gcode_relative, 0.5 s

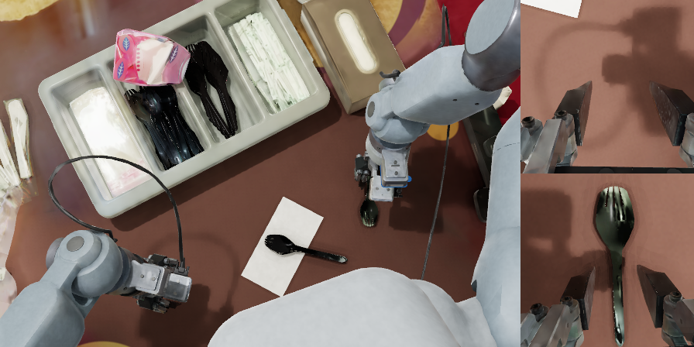R 277 -271 37, -19 8 -98, 36 93 0, 38. L 207 144 113, -19 -31 -93, -84 54 0, 48. Camera 96 30 1449, 19 -7 -98, -34 -94 0

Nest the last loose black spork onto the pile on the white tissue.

T1 G91 G1 X-0.2 Y0.2 Z-18.4 A0.0 B0.1 C-0.4 S24.2
T2 G91 G1 X0.0 Y0.0 Z0.0 A0.0 B0.0 C0.0 S49.6
